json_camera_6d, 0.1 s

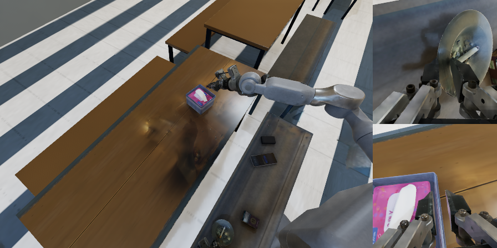R 129 -226 1068, -53 -14 84, 72 -59 36, 17. L 157 618 976, 29 1 96, 70 -69 -20, 16. Camera 1225, 0 -52 -85
{"right": {"position": [0.129, -0.226, 1.068], "rotation": [-0.442, -0.798, -0.411, 0.724, -0.587, 0.362], "gripper": 0.017}, "left": {"position": [0.157, 0.618, 0.976], "rotation": [-0.657, -0.726, 0.203, 0.697, -0.688, -0.201], "gripper": 0.016}}

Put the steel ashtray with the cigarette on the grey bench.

{"right": {"position": [0.130, -0.225, 1.068], "rotation": [-0.438, -0.801, -0.407, 0.726, -0.583, 0.366], "gripper": 0.018}, "left": {"position": [0.156, 0.634, 0.993], "rotation": [-0.655, -0.727, 0.206, 0.700, -0.686, -0.196], "gripper": 0.000}}
